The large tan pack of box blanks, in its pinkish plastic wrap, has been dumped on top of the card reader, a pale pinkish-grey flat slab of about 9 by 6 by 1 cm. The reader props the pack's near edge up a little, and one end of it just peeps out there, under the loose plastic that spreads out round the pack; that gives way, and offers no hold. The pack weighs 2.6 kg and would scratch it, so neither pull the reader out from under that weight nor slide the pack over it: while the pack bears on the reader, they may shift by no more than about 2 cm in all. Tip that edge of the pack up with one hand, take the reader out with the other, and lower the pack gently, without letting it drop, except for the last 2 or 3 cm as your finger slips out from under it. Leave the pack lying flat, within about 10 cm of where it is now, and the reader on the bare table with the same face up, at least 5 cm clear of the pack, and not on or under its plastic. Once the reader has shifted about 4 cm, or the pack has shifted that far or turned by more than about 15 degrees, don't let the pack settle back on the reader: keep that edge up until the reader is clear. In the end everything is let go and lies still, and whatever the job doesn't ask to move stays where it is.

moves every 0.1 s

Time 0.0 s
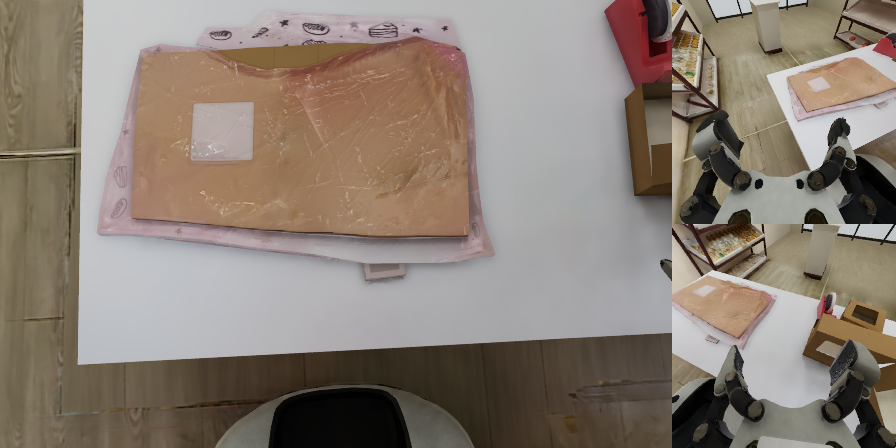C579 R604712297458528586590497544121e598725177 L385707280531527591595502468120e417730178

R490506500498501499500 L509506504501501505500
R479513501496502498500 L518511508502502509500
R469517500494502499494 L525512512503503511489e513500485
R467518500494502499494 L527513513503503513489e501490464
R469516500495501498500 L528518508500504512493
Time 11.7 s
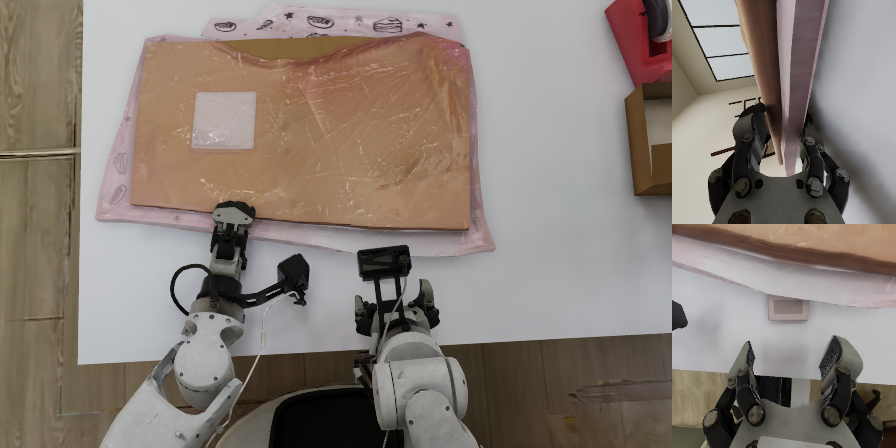C579 R516772282493583555599500514093e551735178 L460773313511534593495594466040e411729190

L500494501502501500490
L500488502504501499490
R499504507498500500500 L500483503506500499490
R497508514 L500482503506500500485
R496511523498500499500 L500485502505500500486
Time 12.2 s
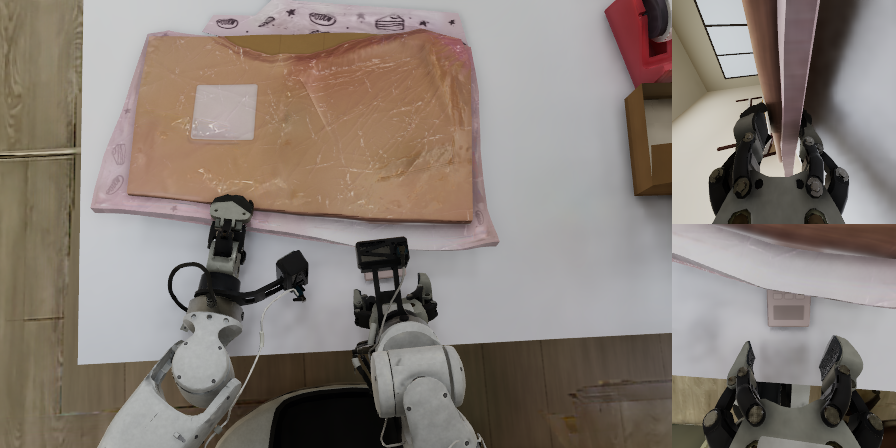C579 R515775286493585553599500514093e549736182 L460766315512526596497596474038e410729190

R496513526497500499500 L500488502504501500486
R496511526 L500493501e493497504
R496510524498500500500 L500496501e493497505
R498506515 L500497500
R499503511
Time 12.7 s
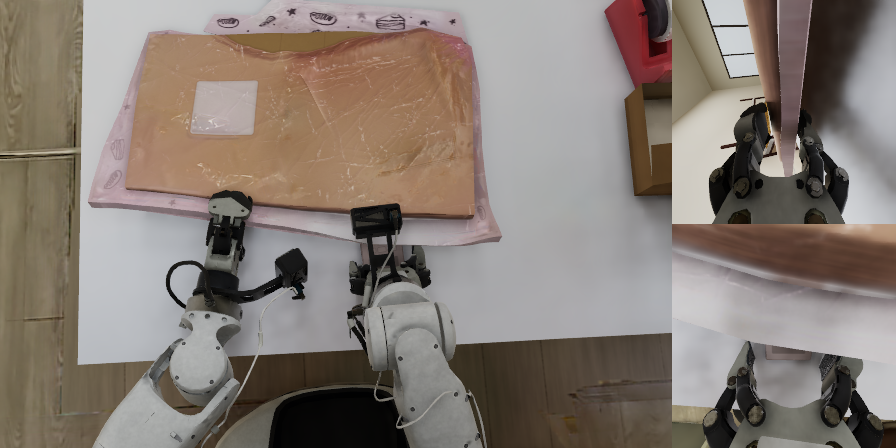C579 R514780296493587550599500514093e546738193 L460762315512524596497597476037e408728191

R498504510
R498502508500500500460
R500500503500500500460
R500500500500500500473e505501502
R500501499500500500487
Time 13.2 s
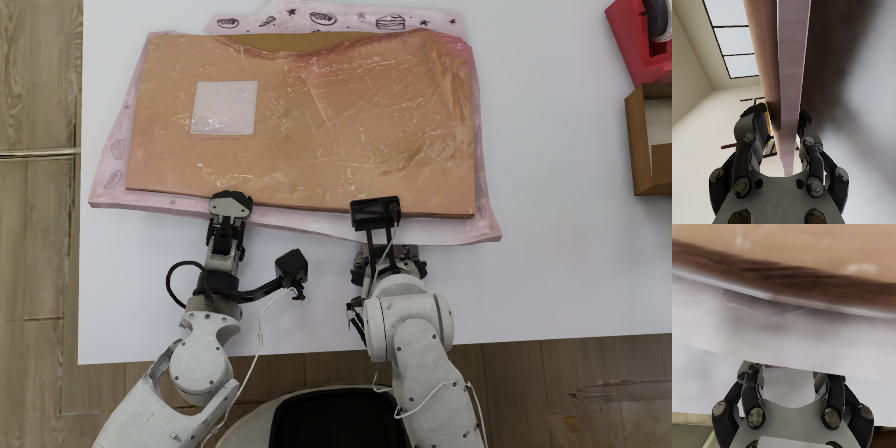C579 R514780299493586550599500514067e546738195 L460762315512524596497597477037e408728191

R499501499500500500487
R499501499500500500487
R500498496
R501495493
R501496495
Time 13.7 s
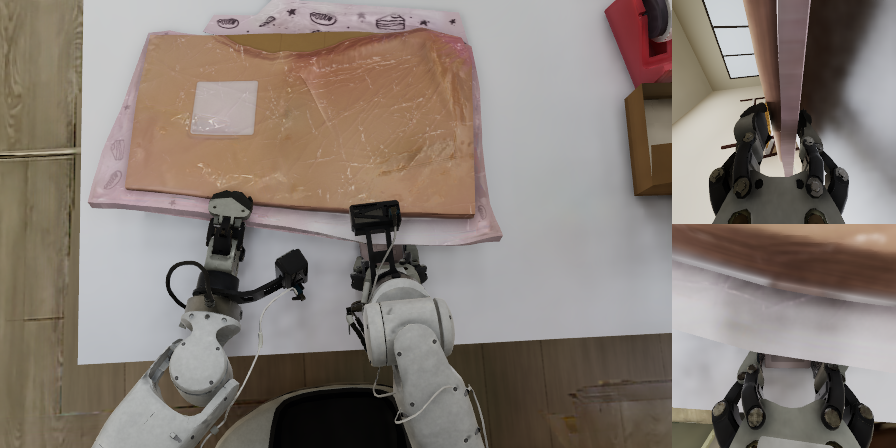C579 R514780297493587549599500514067e546738194 L460762315512524596497597477037e408728192

R501495497
R501495496
R500494495
R500494495 Le496498504
R501494496 Le496498504
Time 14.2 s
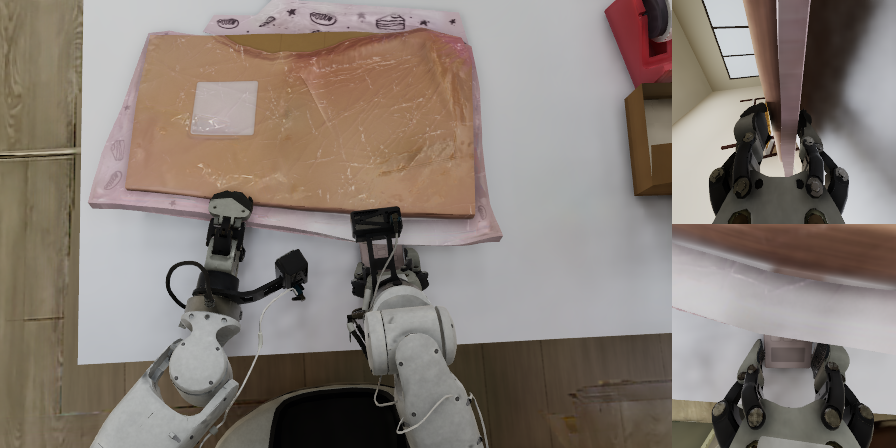C579 R514778294493587549599500514067e547738192 L460762315513524596497597476037e407728192

R501495496
R500497498
R500498500
R500498501
R500497501
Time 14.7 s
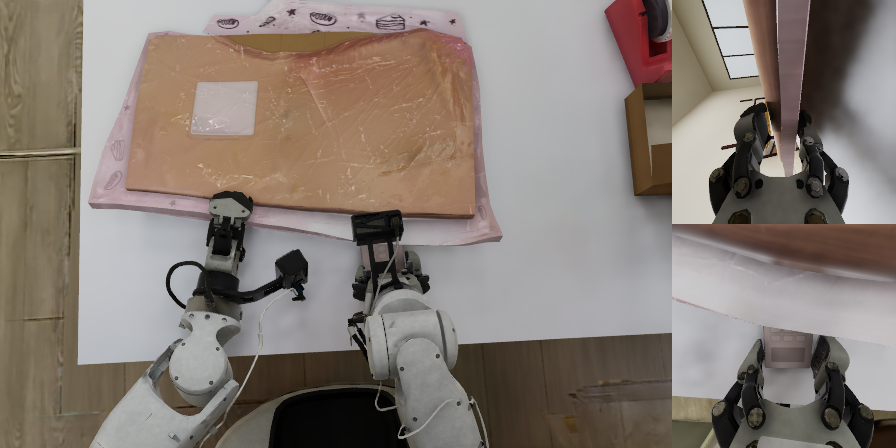C579 R515778293493587549599500514067e547738191 L460762315513524596497597476037e407728192

R500497501
R500498501
hold
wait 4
R508498492
R517497483
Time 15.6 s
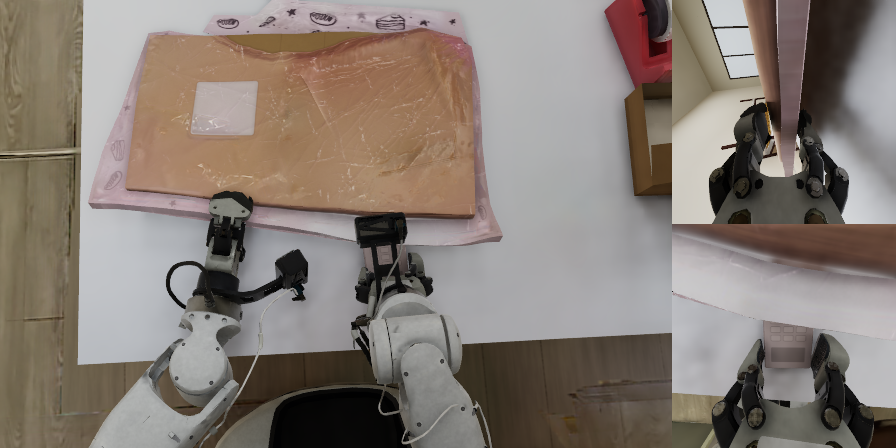C579 R516777291493586550599500514067e549738189 L460762315513524596497597476037e407728192

R527499484
R535501489
R537500493
R537500495e508497487
R538500498e506497488
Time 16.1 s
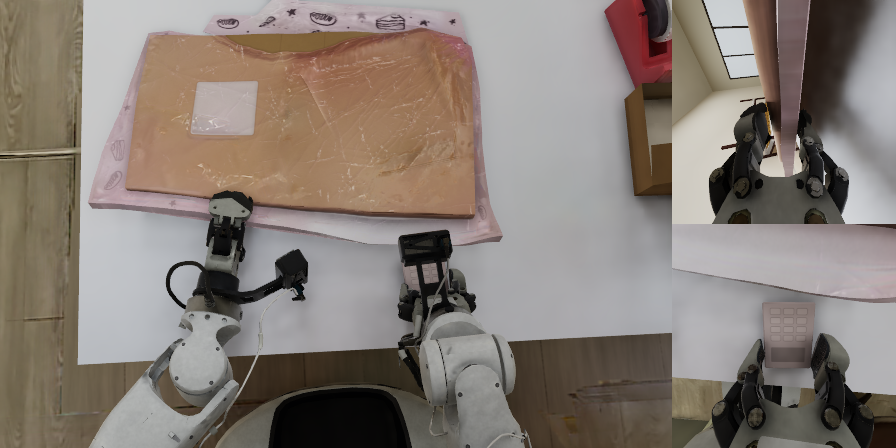C579 R532776286492586550599500515067e556737181 L460762315513524596497597476037e407728192

R537501498
R537501499
R539501500
R538501501
R538501501
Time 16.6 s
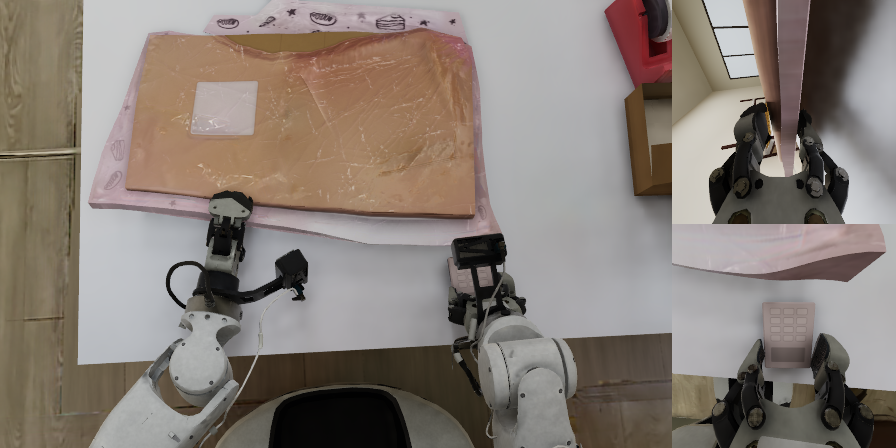C579 R550776285492586550599501514067e563736178 L460762315513524596497597476037e407728192

R539501502
R538501502
R538502502
R539503502
R539504502
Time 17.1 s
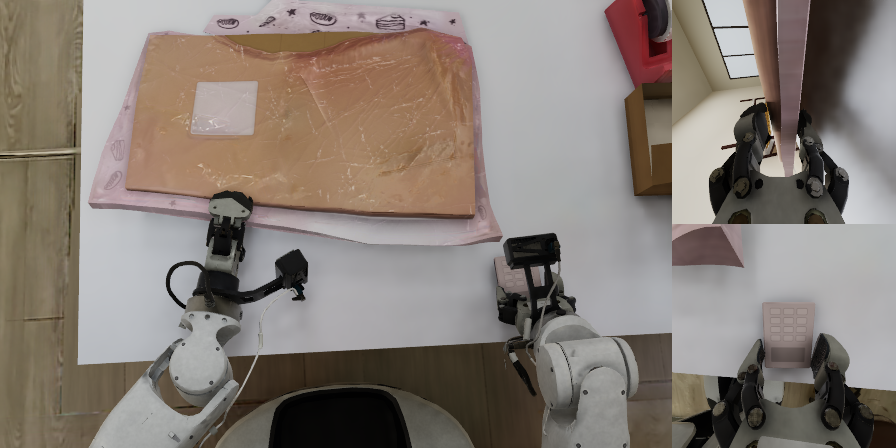C579 R567777286492586550599500515067e570735177 L460762315513524596497597476037e407728192

R538504503 L500505499
R535505503e522496503 L500509498498500500490
R527504502e521496502 L500510497497500501490
R521506501 L501515496495500501490
R516508500 L501518495494500501490
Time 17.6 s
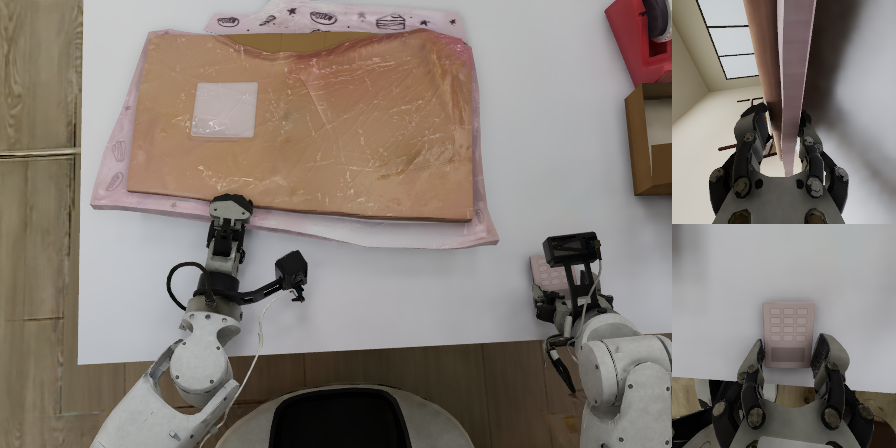C579 R580779287493586550599500514067e578734178 L460766314512528595496596473036e407728192

R512506500 L501514496496500501490
R506504500 L501512497496500500490
R502503500e509497500 L501513497496500500490
R501502499e510497500 L502511497497500501490
R501503498 L502510497497501501490
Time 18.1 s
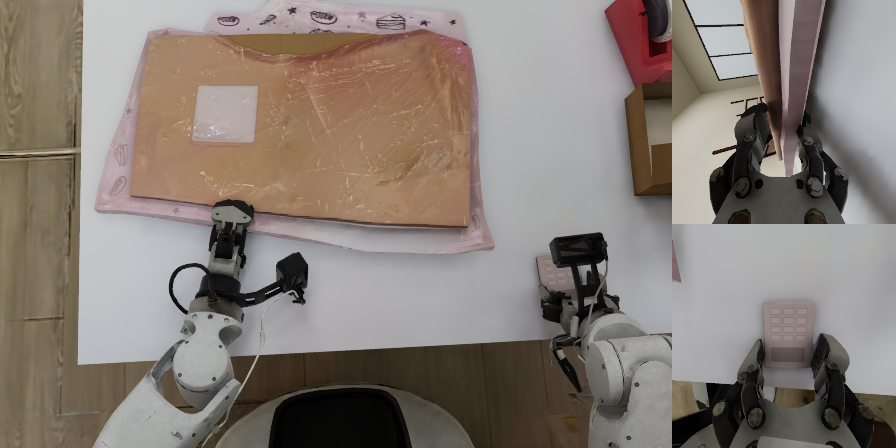C579 R582780287493586550599500514067e581733177 L459771313511533594496595468035e408728193

R500502499 L502507498e498499503
R500502499 L502507498498501500490
R500502499 L502508498497500500490
R500502499e508497500 L502509498497500500490
R500502499e509497500 L502508498
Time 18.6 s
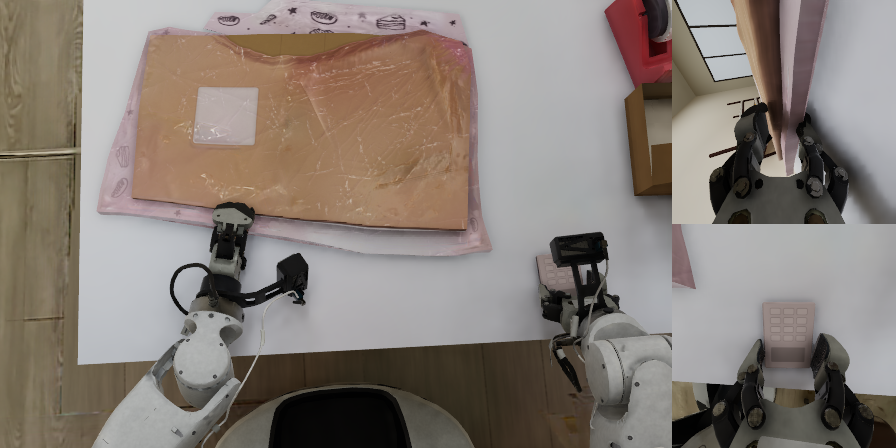C579 R582780287493586551599500514067e582732177 L459774313511536593495593465036e408728193

R500502498 L503505498
R500502499 L503502498
R500502499 L503501499
R500502499 L503501499
L503501499
L503501499
L503501499
L502501499
L502501499
L502501499
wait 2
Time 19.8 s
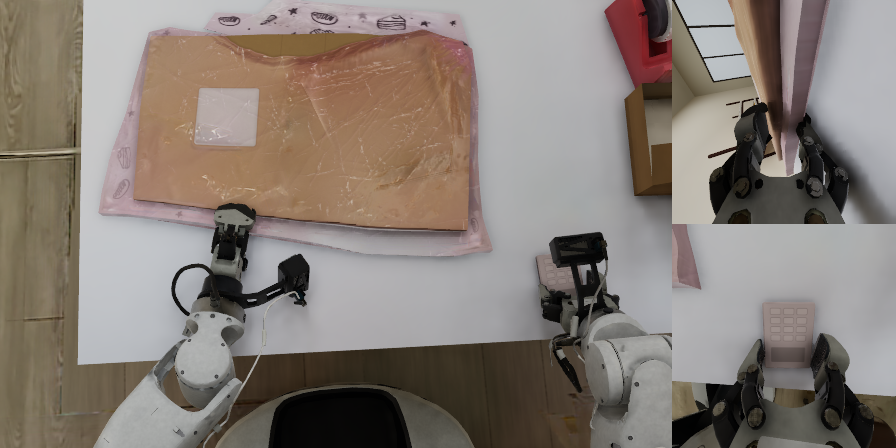C579 R582780287493586551599499514067e582732177 L460775313511536593495593464036e408728193

hold
hold
R500501499499500500514 L500499498499500500514
R500501499499500500506 L500498497499500500512
R501501499499500500520 L499495495500500500513
R501500500500500500515 L496500490499500500506
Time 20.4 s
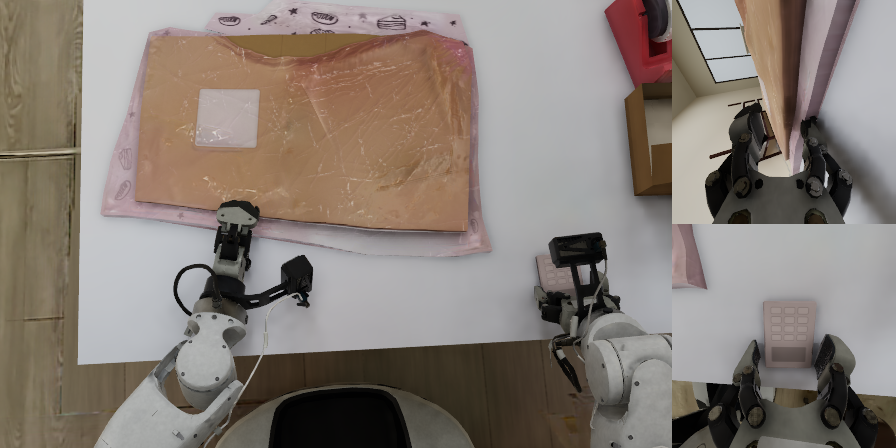C579 R582781286493586550599500514083e583732177 L462772312513535593496594465050e407728192

R501492500500500500511 L493504481498500501510
R501484500e513496501 L492505474497501501507
R502474501500500499500e518495505 L492503468497503501512
R502473499498500499500 L492503468498504501509
R501474500499500499500 L493504472497504501505
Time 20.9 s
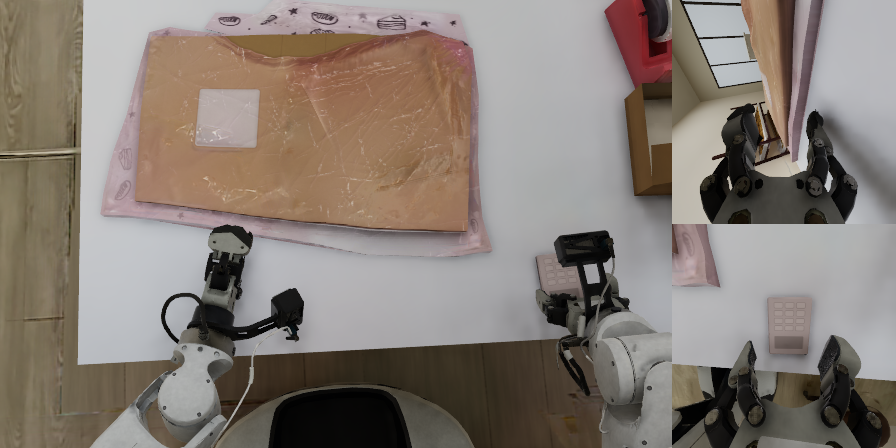C579 R582773285493588546599500514090e588730179 L460769301518535592494594466066e400723185

R501482502e519493506 L494506481497502501500
R501479500499500499500e527489508 L493499477498503501507
R502473494496499499500 L493492468498505501507
R501479499 L493498476497503501500
R502489504e509496504 L495506490497500501500
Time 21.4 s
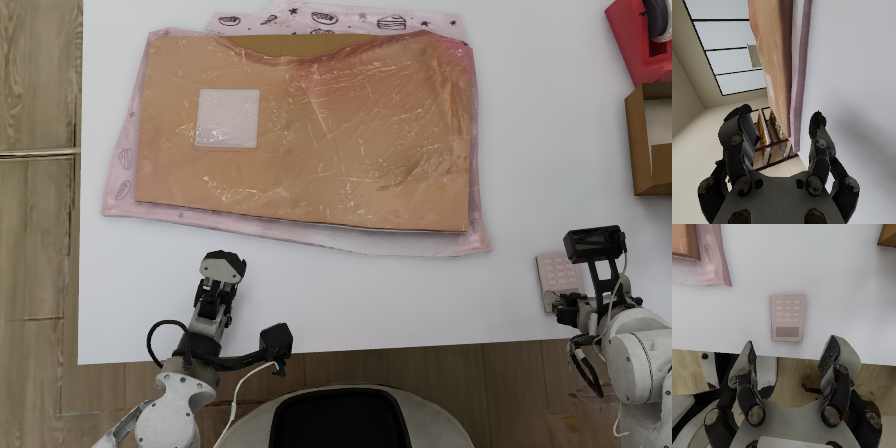C579 R583764283493590543599500514090e595728182 L459764291524535591491594466072e392716180

R500496502e507496501 L495509496497499501500
R500498501 L495509496497499501500
R499498501 L495508497
R499498501 L495508497
R499498501 L495506498
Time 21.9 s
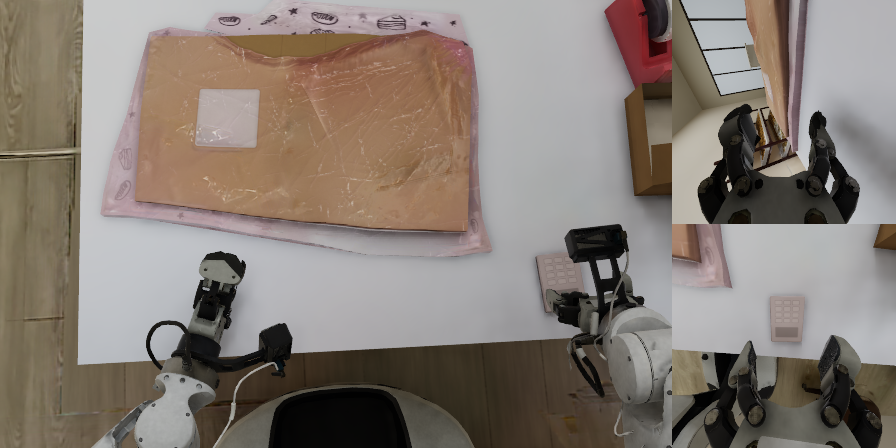C579 R583764284494590543599500514090e597727182 L458765291524536590491593465072e392716179

L497505498
L498503499
hold
hold
hold
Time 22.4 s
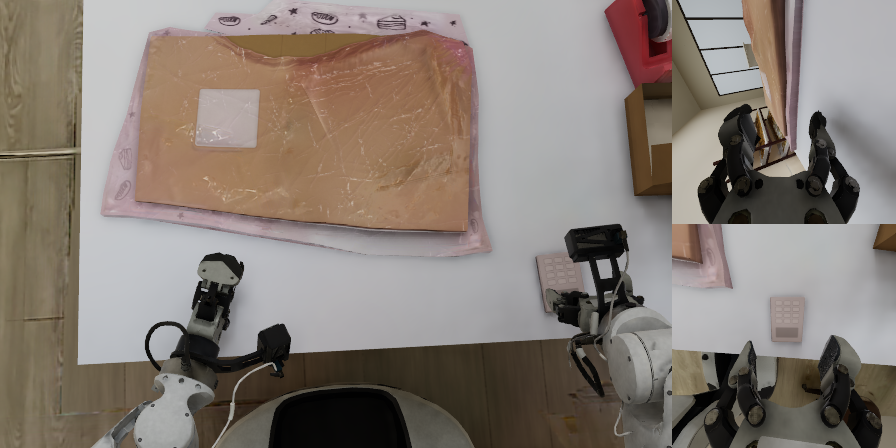C579 R583763284494590544599500514090e597727182 L458766291523537590491593464072e392716179

hold
hold
hold
hold
hold
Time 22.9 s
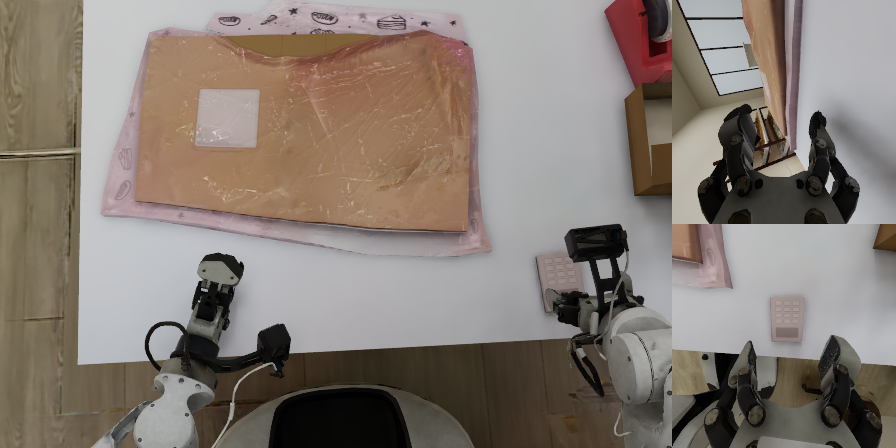C579 R583763284494590544599500514090e597727182 L457766291523537590491593464072e392716179

hold
hold
hold
hold
hold
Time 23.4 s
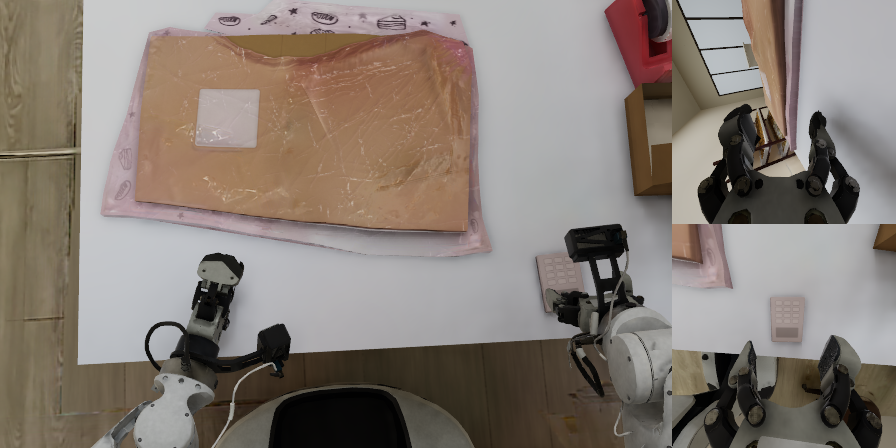C579 R583763284494590544599500514090e597727182 L457766291523537590491593464072e392716179

done
